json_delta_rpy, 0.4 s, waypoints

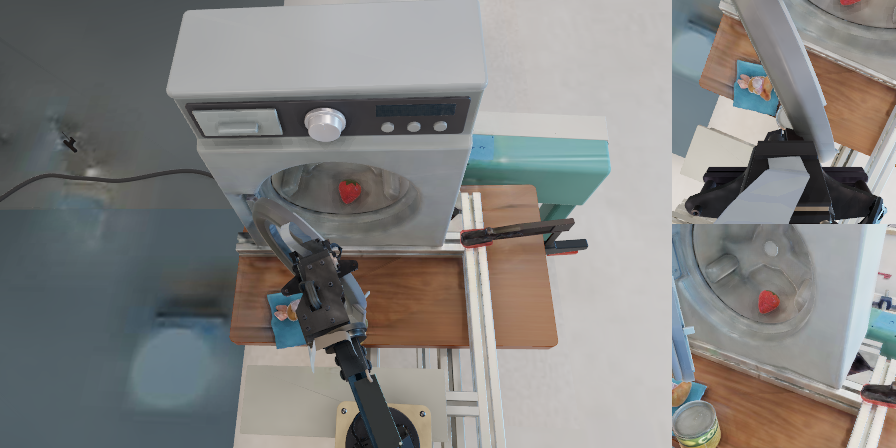R 194 85 297, 21 10 -97, 40 -91 0, 0. Camera -2 0 923, 41 10 -91, 5 -99 -9

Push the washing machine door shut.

{"arm": {"position": {"x": 63.2, "y": -56.6, "z": 0.0}, "rotation": {"roll": 4.0, "pitch": -9.0, "yaw": -17.5}}}
